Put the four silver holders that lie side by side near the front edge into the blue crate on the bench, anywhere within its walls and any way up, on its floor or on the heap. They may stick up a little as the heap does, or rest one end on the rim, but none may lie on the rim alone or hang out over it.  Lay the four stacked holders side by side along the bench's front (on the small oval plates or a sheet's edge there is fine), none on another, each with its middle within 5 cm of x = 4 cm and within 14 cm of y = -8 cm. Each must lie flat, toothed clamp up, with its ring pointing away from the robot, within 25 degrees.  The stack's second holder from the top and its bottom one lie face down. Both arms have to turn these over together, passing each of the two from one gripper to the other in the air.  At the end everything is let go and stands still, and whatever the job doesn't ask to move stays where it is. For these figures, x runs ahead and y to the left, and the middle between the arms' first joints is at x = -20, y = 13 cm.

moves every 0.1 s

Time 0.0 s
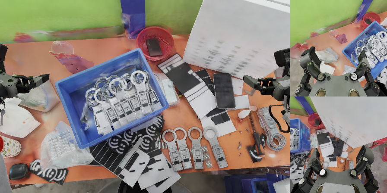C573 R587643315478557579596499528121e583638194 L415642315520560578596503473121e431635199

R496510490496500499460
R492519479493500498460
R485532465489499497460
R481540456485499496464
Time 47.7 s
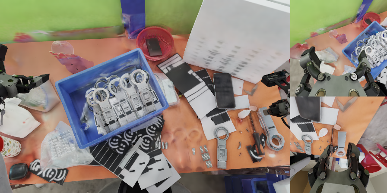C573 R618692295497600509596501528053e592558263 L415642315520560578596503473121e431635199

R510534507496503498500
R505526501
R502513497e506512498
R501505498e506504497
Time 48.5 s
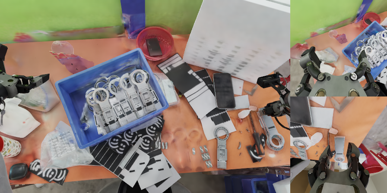C573 R619700296498600507597500526053e594568263 L415642315520560578596503473121e431635199

hold
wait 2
R500503501
R500505502
R500509503
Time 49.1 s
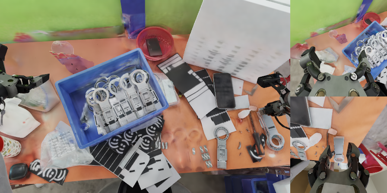C573 R620701297499600507597500526053e594570263 L415642315520560578596503473121e431635199

R500512503
R499512501
R499511499
R499508499
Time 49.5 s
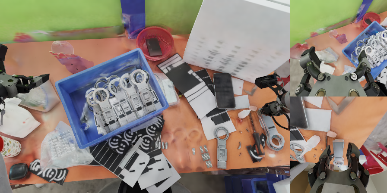C573 R620705297499600507597500526053e594574263 L415642315520560578596503473121e431635199

R499506500
R499503500
hold
hold
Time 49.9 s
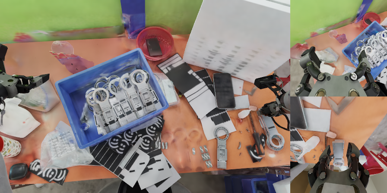C573 R620706297499600507597500526053e594575263 L415642315520560578596503473121e431635199

hold
R499501500500500501467 L511497498494499496460
R499500500500500500467 L522495497488498492460
R500500500500500500477 L539489499485496484460e493497522
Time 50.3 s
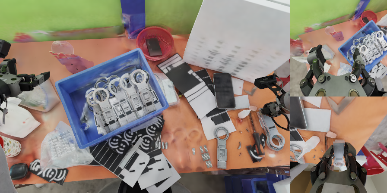C573 R620706297498600507597500526033e594574263 L421642313523567571597490478085e430635203

R499499500500500500488 L548488500483493477467e481495518
R499490500500500500488 L551490499484493475479
R500482500500500500488 L549494499486493475490
R500461497506494501490 L548497498486495473500e488496506
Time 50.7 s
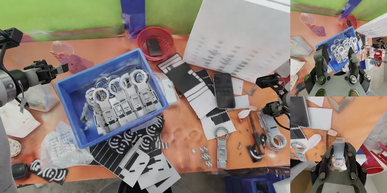C573 R620703297498600506597500526033e594572263 L439638313539570560590456493058e425633208

R498444491511488503490 L547497498486497472500e494497507
R492435486512486502490e511428482 L543498497485500473500
R485435486513486501490e509430476 L543497497485503472500
R468441491514485504490 L542497496484506473500e494496513
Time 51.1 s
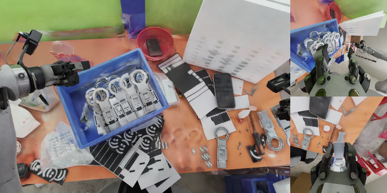C573 R615678292492597524588496547033e596544257 L460636311569558543560421509058e424632213

R458447492514483504490 L541497495483509474500e491494515
R450453495514482504490 L538499495482511476500
R447458496513483505490 L538498494481513478500
R446459497514482507490e499469476 L539497493478514480500e485485529
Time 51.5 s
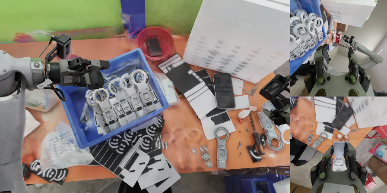C573 R595660290477589539573490567033e593528249 L476634308591537517532409525058e421629221

R447458497514481509490e504473474 L539498493477515483500
R447456498515481512490 L540499492475515488500
R448456499515481513490 L543497491472515491500
R450456498515482516490 L544496491471512496500
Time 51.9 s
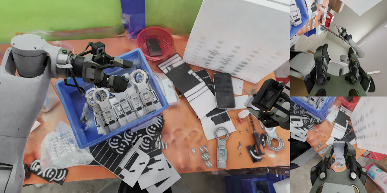C573 R576645289454577545556485581033e594520241 L491632304597521490523416549058e418623233

R450456499515482518490 L545498491469509500500
R451456500514483519490 L549496490469505502500
R450456500514484521490e524507486 L551496490469502504500
R447460503515484522490e529519495 L546497491474500498500
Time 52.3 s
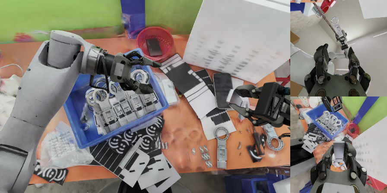C573 R552625288422547542536479591033e602521236 L512629301596511476526447580058e424618242

R445464507516484524490 L541505491474499496500e497485516
R448478508514486520490 L532510492480500496500e505493510
R453491509512488515490 L522508495487500497500
R465498507508491509490 L511504498495500498500
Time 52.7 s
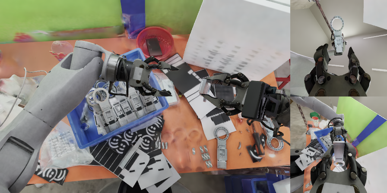C573 R534617291408520533526470592032e608532242 L522631299597500475523465591058e426616246

R476502505505494505490 L503501499
R488502502503497502490e502512506 Le494495503
R495502500e504506501 Le494495503
hold
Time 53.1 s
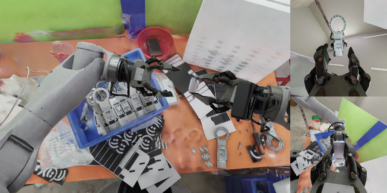C573 R528617292405514529523467592032e608537245 L523631299597499475523466591058e425615247

hold
hold
hold
hold
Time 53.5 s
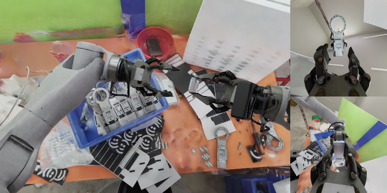C573 R528617292405514529523467592032e608537245 L523631299597499475523466591058e426615247

L508499497
L516497495499500501500
L523493491
L525492491498500499500e506500501
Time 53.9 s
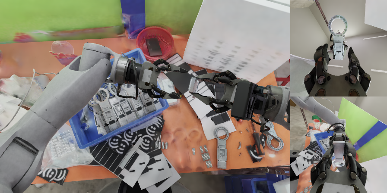C573 R528617292405514529523467592032e608537245 L529630297597499476523468592058e428616246

L520494492e502497504
L514498493
L506499497
L503498498
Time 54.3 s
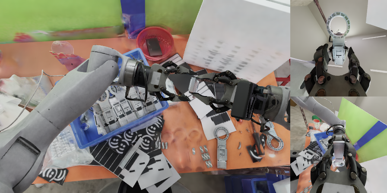C573 R528617292405514529523467592032e608537245 L534629295597499475523469592058e428616247

L501498499
hold
L501499500500501500462
L502499500500501500462
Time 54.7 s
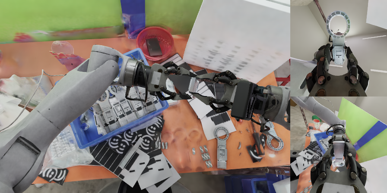C573 R528617293405514529523467591032e608537245 L534629295597499475524468592043e428616247

L502499500500500501474
L501499499500500500481e496496503
L501499499500500499481e497496503
L501499499500501500481
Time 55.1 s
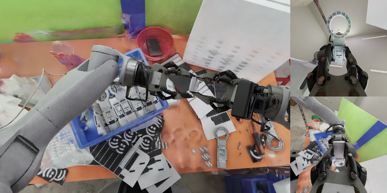C573 R528617293405514529523466591032e608538245 L534629295597499475523469592040e428615248

hold
hold
hold
hold
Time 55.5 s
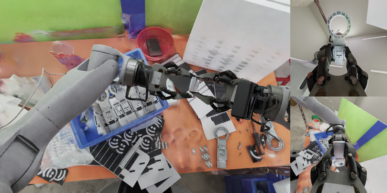C573 R528617293405514529523467591032e608537245 L534629295597500475524469592040e428615248

R500499499500500500523
R500499499500500500523 L500499500
R514499497500500500517 L489506500501501501490
R528500495 L476513502502501502490e481487506
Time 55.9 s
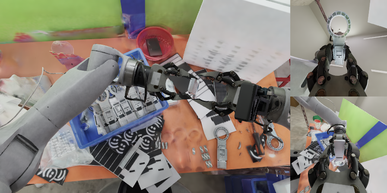C573 R529617291405514528522467592054e609537245 L534629294596499473525468591040e427614248

R544515499506495490500 L479528492512503511490e475482508
R552528503511488481500 L488538478521508520490
R556537508513486476500e498501503 L498537467525511521490
R554540508512487475500e498504505 L500536468525510521490
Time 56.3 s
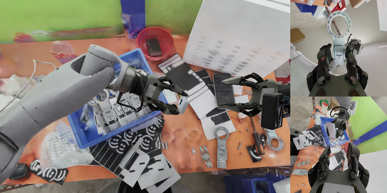C573 R547626290406532516499453588054e609536244 L528642287591527469541454579040e419608250

R553540508512487476500 L500537467525509520490
R553540507513485477500 L500537467525510519490
R554540507513483478500 L500539468526510518490e492490504
R554539506512482479500 L499539468526510518490e496491505
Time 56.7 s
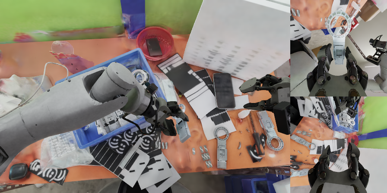C573 R571644292421561503459444572054e606540249 L529660274572566477567444549040e416606250

R554538506512480480500 L496541469526511519490
R555538506512479480500e498520511 L497542470526511519490
R556537507511479480500e499523510 L498544472524513520490
R554535509511479482500 L497546472520514521490e529502511
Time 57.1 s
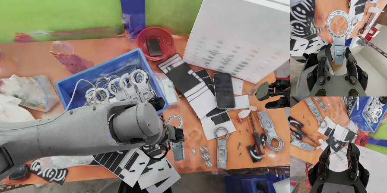C573 R592659295441581494426450544054e603548254 L527678264547588497587454517040e422607252

R553536507509477482500 L495555480518515522490e540500514
R552538504506477481500 L493563486516516524490
R546542499504477480500 L492566495518516524490
R542546495503477480500 L494562500519516523490
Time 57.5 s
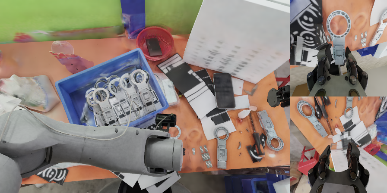C573 R612675296469594487405470511054e598558260 L526702259518598513598484489039e441607256

R532552487502476480500 L494542502512510515490e550493503
R525556482501476480500 L496521502504503505490
R515551478501479484500e478526510 L496510506
R511546479502482486500e483523506 L497508503e509493503
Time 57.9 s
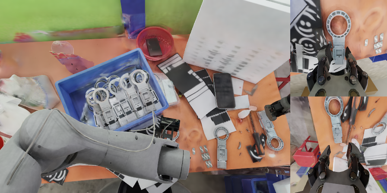C573 R621693291496599485402494482054e589568265 L525711260511598519598493482039e452606257

R504533487502491493500 L499505499e511490505
R499524493500497498500 L498501503
R502512499 L497501504
R502504501 L498501502
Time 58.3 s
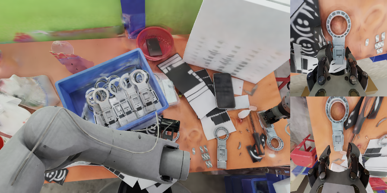C573 R622703287504599486404500473054e587575266 L525712259511598519598493482039e454603258

R503500501 L498501502
R502499501 L499501502
R502499501 L499501502
R502499501
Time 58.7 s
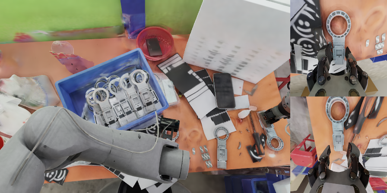C573 R622703288504599487404500474054e587575266 L524712260511598519598493483039e454603258

R502500501
hold
hold
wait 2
R501502497
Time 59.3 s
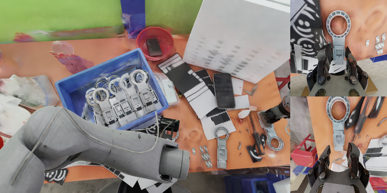C573 R622703288504599487403500474054e587575266 L524712260511598519598493483039e454603258

R502504495
R502507492
R502510489499499500500
R502511491
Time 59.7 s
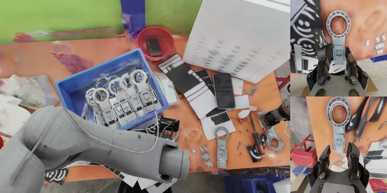C573 R623705286504599487404500473054e587577266 L524712260511598519598493483039e454603258

R501511495
R499509500
R498507500
R499503500
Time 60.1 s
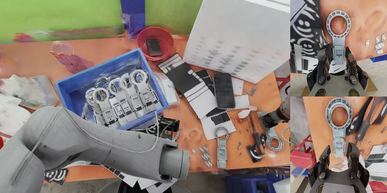C573 R623709285504599487404500473054e588580265 L524712260511598519598493483039e454603258

hold
hold
hold
R499500500500500501467 L500499499500500500516
R499500500500500500467 L500499499500500500516
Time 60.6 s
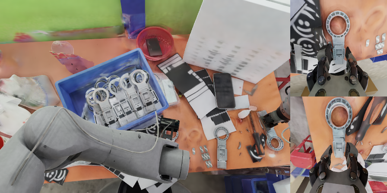C573 R623709285504599487404500473043e588580265 L524712260511598519598493483041e454603258

R500500500500500500477 L499492498500500500513
R500500500500500500484 L498486498e502484509
R499491500500500500484 L499472499495498496500e491472517
R499482499500500500484 L498461502491496492500
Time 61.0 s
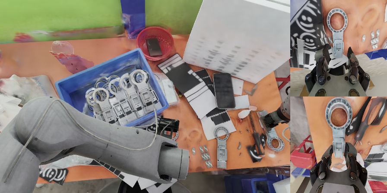C573 R623707284504599486404500473037e588578265 L524704258513598514598489485053e451596262

R496469503498512497490 L496453507485491486500
R493461504496525494490 L498450508480489482500
R485459506497529493490 L497448515479488482500e451467508
R481460503497530492490 L498447519479488482500e454473502
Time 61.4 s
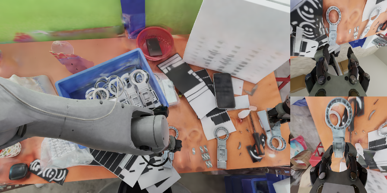C573 R620693284507598479401509508037e586565266 L523685260537592489593464507053e433585266

R477465499496530492490 L498452524479488482500
R476469497496530491490 L498457525479487482500
R473472494496530491490e495474497 L498461529479487482500
R471473492496530492490e497475495 L499462530479487482500
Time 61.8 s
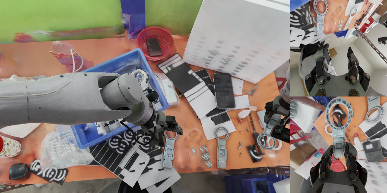C573 R611681282509595469416524549037e583554266 L523667269562572470578448536053e420582264

R470474492496531494490 L499463533478487482500
R472475491496531494490 L499463533478487482500e489517491
R473479492496531494490 L499463535478487482500e494520491
R473482492495530494490 L499463534477487482500
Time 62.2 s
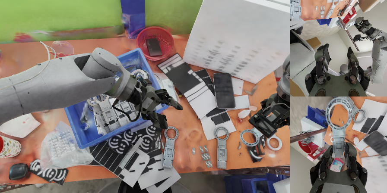C573 R601673278502592461445534577037e582548264 L524652280581546464558446561053e416586261

R474488492495530494490 L499464534478487482500
R474491491495531494490 L500464533478488482500
R475496489496531495490 L499468529480489484500
R476500489497531495490 L500473525483490486500
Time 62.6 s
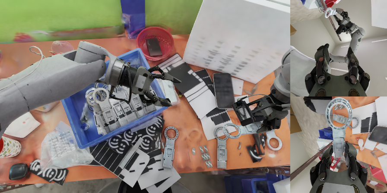C573 R590670275489590457488542590037e579546264 L523637293594513469533458584053e418592260

R477505487499531494490 L500481517487493490500
R477508486501530493490 L500487511491496493500
R477512484502530492490 L500493506496498496500
R477515483502530491490 L501498502e500506497
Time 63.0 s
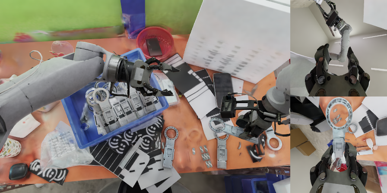C573 R579673271478592467534539586037e569544265 L523631299597499475523466591053e419595259

R476521481502530491490
R476524480503529490490e484503501
R476525479505529490490e491503501
R471524479506530492490
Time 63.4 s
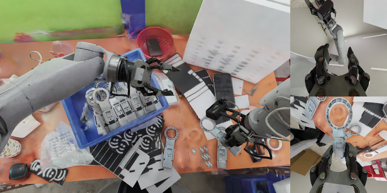C573 R568684266480597487577523560037e561547266 L523631299597499475523466591053e419596259

R475526480506529491490
R477528480507528491490
R482533482508529492490e508528508
R485538482507529493490e516539509
